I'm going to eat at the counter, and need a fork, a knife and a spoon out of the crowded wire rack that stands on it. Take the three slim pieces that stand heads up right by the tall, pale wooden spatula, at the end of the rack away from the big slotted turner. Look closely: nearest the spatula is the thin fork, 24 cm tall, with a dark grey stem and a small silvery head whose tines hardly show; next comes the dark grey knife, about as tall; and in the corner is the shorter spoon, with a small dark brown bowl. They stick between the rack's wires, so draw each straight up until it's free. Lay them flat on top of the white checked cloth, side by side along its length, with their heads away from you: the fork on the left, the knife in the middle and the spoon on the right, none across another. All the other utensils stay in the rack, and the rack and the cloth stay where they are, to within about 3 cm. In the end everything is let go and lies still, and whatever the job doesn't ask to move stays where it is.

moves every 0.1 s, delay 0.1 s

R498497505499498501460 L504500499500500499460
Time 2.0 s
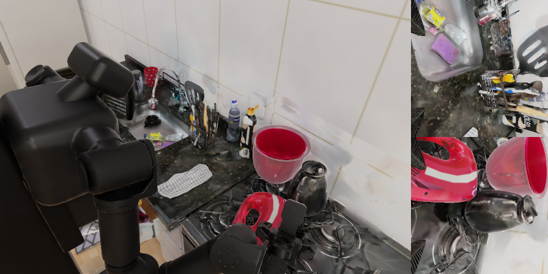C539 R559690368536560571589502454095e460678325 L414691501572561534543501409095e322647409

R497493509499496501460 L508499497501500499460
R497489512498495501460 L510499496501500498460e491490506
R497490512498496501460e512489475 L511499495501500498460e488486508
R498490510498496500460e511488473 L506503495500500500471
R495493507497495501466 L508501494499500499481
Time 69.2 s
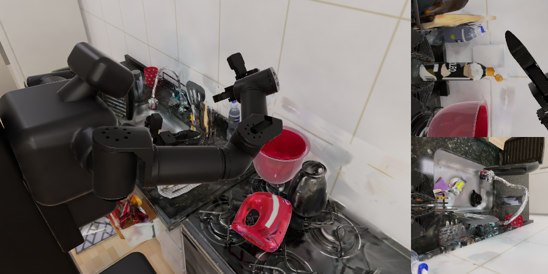C539 R507657502449557564578500563013e520621378 L493683472587516547547500412028e354671468

R502511499
R501512501
R500517500
R499516501
R498514501
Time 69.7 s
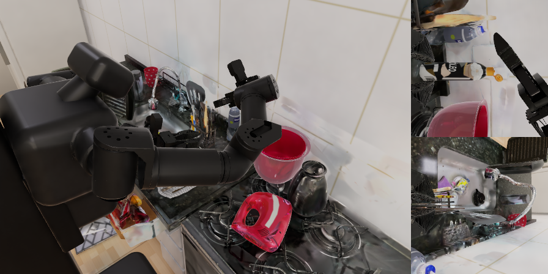C539 R507663502449557564578500562013e520624378 L493683472587516547547500412028e354671468

R499513501
R499511501
R499510501
R499509501
R499509501
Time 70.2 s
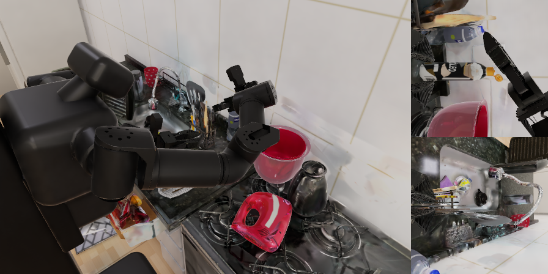C539 R507668502449557564578500562013e519626378 L493683472587516547547500412028e354671468

R499508501
R499507501
R500507501
R500506501
R500506500
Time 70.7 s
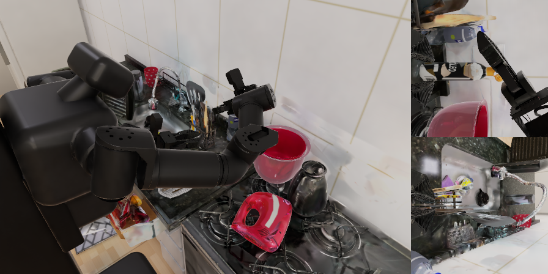C539 R506671503449557564578501562013e518628379 L493683472587516547547500412028e354671468

R500505500
R500506500
R500506501
R499506501
R499505501
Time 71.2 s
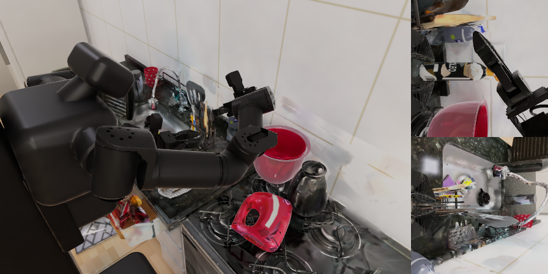C539 R506673503449557564578501562013e518629379 L493683472587516547547500412028e354671468

R499505501
R500506501
R500506500
R500504500
hold
